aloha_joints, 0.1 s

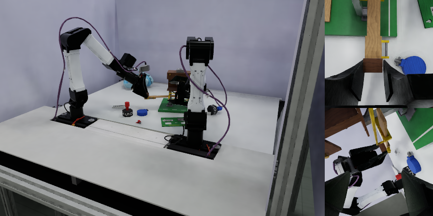R joints 19 81 21 36 -34 92, 276 -78 123, 54 77 -34, -41 -11 -91, 90. L joints -23 87 41 5 41 28, 295 76 79, 27 -82 -50, -94 -33 3, 31. Camera -878 -591 513, 84 41 -36, 44 -90 0
[-0.396, 1.521, 0.720, 0.081, 0.720, 0.488, 0.32, 0.328, 1.409, 0.374, 0.626, -0.585, 1.613, 0.94]

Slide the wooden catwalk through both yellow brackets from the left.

[-0.429, 1.548, 0.760, 0.132, 0.712, 0.450, 0.27, 0.328, 1.409, 0.374, 0.626, -0.585, 1.613, 0.94]
